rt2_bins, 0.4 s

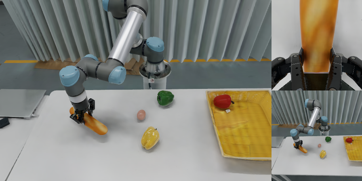R 665 4 57, 0 0 -100, -100 0 0, 48. Camera 969 579 824, -55 -45 -70, -58 81 -6

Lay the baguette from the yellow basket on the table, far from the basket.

0 128 128 127 128 128 128 232
